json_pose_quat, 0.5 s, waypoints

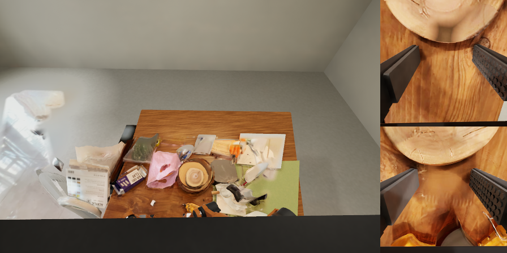R 227 34 13, 1 21 -98, 100 0 1, 59. L 223 177 9, 0 -20 -98, -100 0 0, 62. Base. Camera 57 1 1109, 62 -1 -78, -1 -100 0
{"right": {"position": [0.227, 0.034, 0.013], "rotation": [0.070, -0.704, -0.702, -0.076], "gripper": 0.059}, "left": {"position": [0.223, 0.177, 0.009], "rotation": [0.069, 0.703, -0.705, 0.071], "gripper": 0.062}, "base": [0.000, 0.000, 0.000]}

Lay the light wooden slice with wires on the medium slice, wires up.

{"right": {"position": [0.225, 0.034, 0.014], "rotation": [0.070, -0.704, -0.703, -0.075], "gripper": 0.060}, "left": {"position": [0.224, 0.176, 0.010], "rotation": [0.067, 0.705, -0.703, 0.069], "gripper": 0.060}, "base": [-0.001, 0.000, 0.000]}
